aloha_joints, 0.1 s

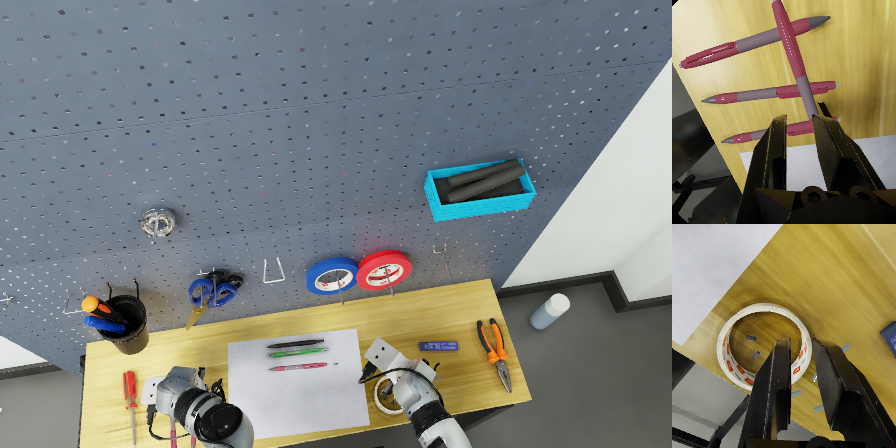R joints -43 -32 35 23 -1 54 37, 298 -181 51, 23 10 -97, 74 -67 11, 16. L joints -75 2 112 28 26 52 40, 268 237 51, -2 8 -100, 99 -10 -3, 19. Camera 73 -33 1132, 49 -3 -87, -5 -100 1
[-1.313, 0.042, 1.958, 0.487, 0.446, 0.913, 0.691, 0.23, -0.746, -0.563, 0.612, 0.407, -0.011, 0.946, 0.645, 0.19]

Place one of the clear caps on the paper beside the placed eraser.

[-1.352, 0.046, 2.021, 0.516, 0.387, 0.765, 0.766, 0.24, -0.714, -0.592, 0.518, 0.467, 0.032, 0.981, 0.641, 0.21]
